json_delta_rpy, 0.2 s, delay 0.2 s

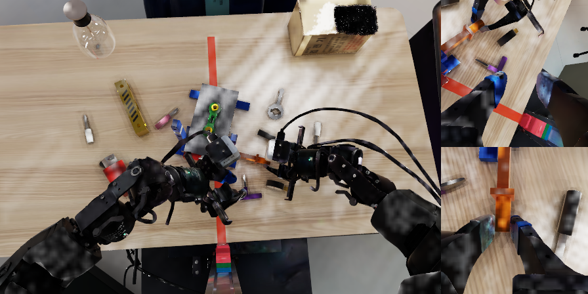R 275 -122 22, 18 61 -77, 96 -28 1, 14. L 208 -41 148, 0 -74 -68, -79 -41 45, 31. Camera 154 1 750, 22 -2 -98, -5 -100 1

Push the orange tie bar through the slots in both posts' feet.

{"right": {"position": {"x": 3.0, "y": 4.8, "z": 0.4}, "grip": 0.00}}
